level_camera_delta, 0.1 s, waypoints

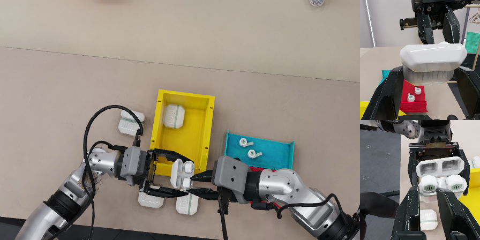R 24 824 129, -86 49 11, 18 10 98, 16. L 9 847 146, 98 -12 -17, -17 -1 -98, 53. Camera 1005, 0 96 29, 100 0 0

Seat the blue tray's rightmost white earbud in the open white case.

R501499500501500499513 L500501500500500500493
